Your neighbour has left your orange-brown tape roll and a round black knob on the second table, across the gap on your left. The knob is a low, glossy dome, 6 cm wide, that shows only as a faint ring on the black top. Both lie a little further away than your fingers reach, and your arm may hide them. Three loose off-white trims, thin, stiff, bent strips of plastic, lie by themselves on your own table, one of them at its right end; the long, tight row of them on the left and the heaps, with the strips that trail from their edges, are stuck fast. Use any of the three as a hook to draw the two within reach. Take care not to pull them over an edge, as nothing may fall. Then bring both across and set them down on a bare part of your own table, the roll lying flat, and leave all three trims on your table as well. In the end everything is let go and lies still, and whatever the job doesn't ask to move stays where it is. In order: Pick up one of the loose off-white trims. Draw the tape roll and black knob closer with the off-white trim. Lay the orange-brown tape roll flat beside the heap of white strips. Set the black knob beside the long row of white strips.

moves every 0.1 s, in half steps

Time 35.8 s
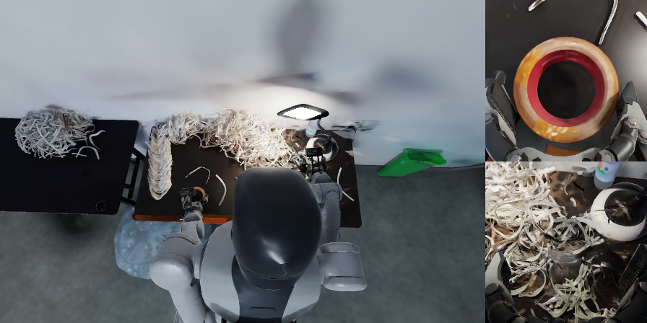C567 R579761366493558582600499509121e584757243 L439803330489564576599500514109e461736208

L515542501e470508505
L510530503
L503514503500502500514
L503504501500502500512
L502504499499500498510
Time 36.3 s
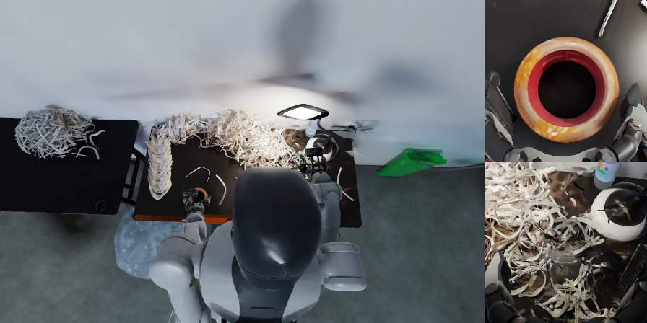C567 R579761366493558582600499509121e584757243 L440808330489564576599500514118e458737208

hold
hold
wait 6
L501478497
L502456493
L498418488
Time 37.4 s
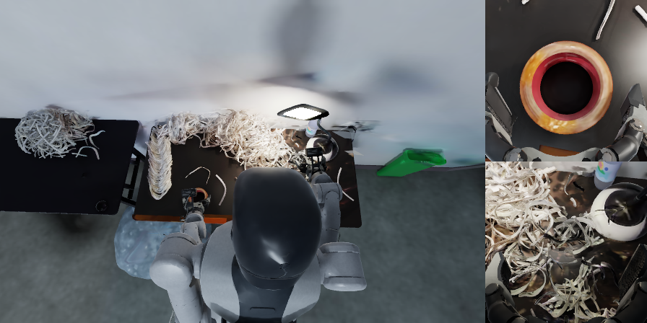C567 R579761366493558582600499509121e584757243 L441802329490565575599499514119e458735207

L495396482e487464460
L465412486499492498460e481476473
L437442488495486498460
L396470491493478498470
L371486498492472497489
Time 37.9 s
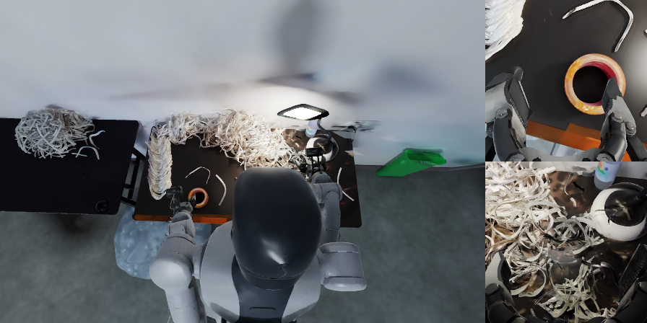C567 R579761366493558582600499509121e584757243 L425787325483569570596497526079e454733204

L358496499492470497500
L359496501492472497500
L358498499492470495500
L357496501492470497500
L357496501492470497500
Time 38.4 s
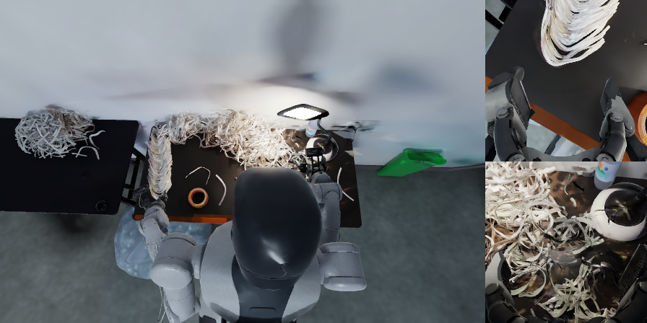C567 R579761366493558582600499509121e584757243 L390788324470576557586495551078e444742217

L359496501492470495500
L359496501492472495500
L359496501492472495500
L360496498492470495500
L361496500492470495500
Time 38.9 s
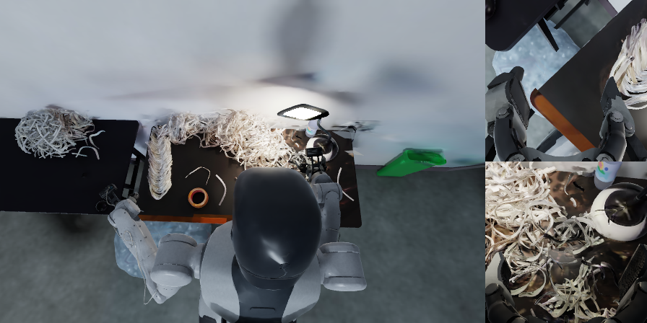C567 R579761366493558582600499509121e584757243 L354789323462583540569496573078e425745234

L361496500492470495500
L361496500492470495500
L364506497492472495500
L367516495492476495500
L389536491495484498500
